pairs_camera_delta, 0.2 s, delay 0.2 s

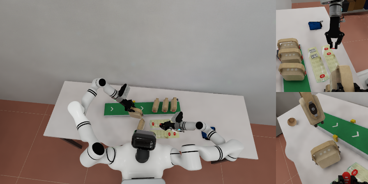R 184 258 1248, -66 13 74, 60 -50 62, 17. L -32 124 1170, 63 54 55, -30 83 -48, 22. Camera 1398, -2 -49 -87

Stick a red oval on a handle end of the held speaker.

R: position x=-29 y=-22 z=-21 rotation rx=+11.1 ry=-11.8 rz=-0.6 grip=-7 | L: position x=+1 y=+0 z=+0 rotation rx=+0.6 ry=+0.8 rz=+1.2 grip=-22
